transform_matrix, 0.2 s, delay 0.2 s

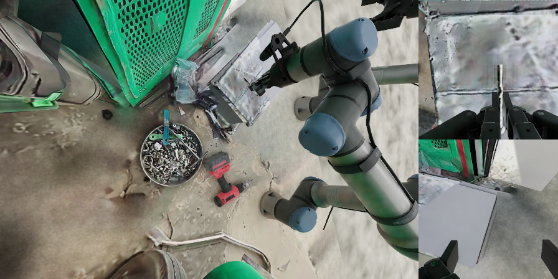R 368 -368 427, 49 1 -87, -1 -100 -1, 87. L 520 -53 247, 0 0 -100, -30 -95 0, 6. Camera 790 282 729, -37 -18 -91, -82 -39 41
right matrix: 0.870 -0.006 0.492 0.368 -0.012 -1.000 0.009 -0.368 0.492 -0.014 -0.870 0.427; gripper: 0.087
left matrix: 0.955 -0.298 -0.001 0.520 -0.298 -0.955 0.002 -0.053 -0.002 -0.002 -1.000 0.247; gripper: 0.006

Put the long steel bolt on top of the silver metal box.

left matrix: 0.954 -0.298 -0.002 0.520 -0.298 -0.954 0.002 -0.053 -0.003 -0.001 -1.000 0.239; gripper: 0.000
